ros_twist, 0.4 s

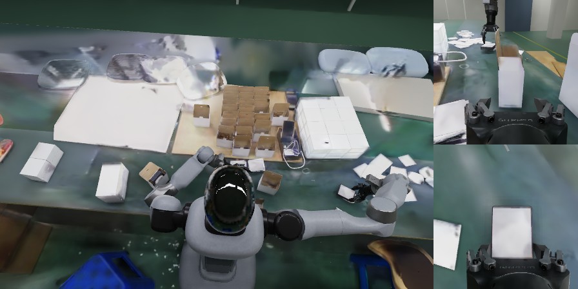R 295 -733 30, 11 22 -97, 89 -45 0, 72. L 327 -141 76, -24 -91 -34, -97 26 1, 78. Camera -184 28 1355, 49 3 -87, 8 -100 1

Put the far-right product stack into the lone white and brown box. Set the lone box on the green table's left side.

right_twist: {linear: {x: -0.023, y: -0.044, z: -0.021}, angular: {x: 0.01, y: -0.01, z: 0.00}}
right_gripper: {position: 0.080}
left_twist: {linear: {x: -0.020, y: -0.118, z: -0.029}, angular: {x: 0.00, y: 0.00, z: -0.02}}
left_gripper: {position: 0.078}
